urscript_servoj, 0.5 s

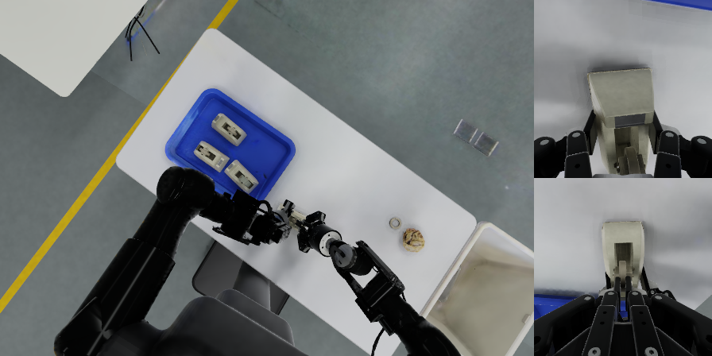R joints 62 -7 -19 67 47 -17 -21, 270 -3 86, -5 43 -90, -99 -13 0, 8. L joints -58 -1 26 -73 114 -27 13, 262 36 34, 20 -25 -95, 98 14 17, 50. Camera 306 148 1003, 3 2 -100, 56 -83 0
servoj([1.0739, -0.1139, -0.3314, 1.1704, 0.8281, -0.3054, -0.3623]) # right
rq_move(232) # right
servoj([-1.0138, -0.0242, 0.4621, -1.2755, 1.9957, -0.4722, 0.2293]) # left
rq_move(109) # left

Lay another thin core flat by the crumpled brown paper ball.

servoj([1.1148, -0.1951, -0.2678, 1.3202, 0.9069, -0.4253, -0.2947]) # right
rq_move(255) # right
servoj([-0.9812, -0.0076, 0.4131, -1.2755, 2.0528, -0.5059, 0.2089]) # left
rq_move(229) # left
